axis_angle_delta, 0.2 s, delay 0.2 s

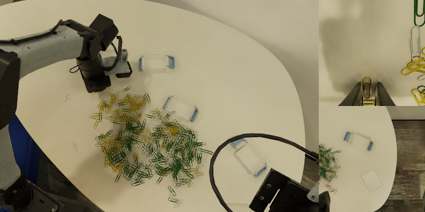R 275 -274 309, 45 0 -90, 2 -100 1, 98. L 361 245 13, -1 0 -100, -61 -80 0, 15. Camera 131 -103 799, 32 19 -93, 52 -85 0

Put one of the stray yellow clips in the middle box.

left position: -0.8 0.1 -1.1; rotation: -0.18 0.98 0.07 1.4; gripper: 0.4
